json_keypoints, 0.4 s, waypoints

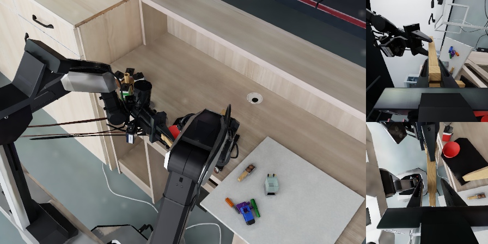R 330 -136 211, 9 71 -70, 95 -27 -15, 41. L 346 -78 202, -19 -98 -1, -13 4 -99, 18. Camera -151 -547 1073, 50 43 -75, 65 -76 0
{"right": {"points": [318.8, -220.9, 294.8, 300.8, -127.4, 215.8, 358.4, -143.9, 206.4]}, "left": {"points": [368.3, 40.3, 203.6, 343.6, -76.9, 183.6, 348.6, -78.3, 221.1]}}

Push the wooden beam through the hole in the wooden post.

{"right": {"points": [317.3, -258.4, 323.1, 296.9, -166.6, 242.3, 356.4, -182.4, 233.3]}, "left": {"points": [352.1, 66.4, 209.0, 344.3, -53.2, 197.4, 346.2, -53.6, 217.3]}}
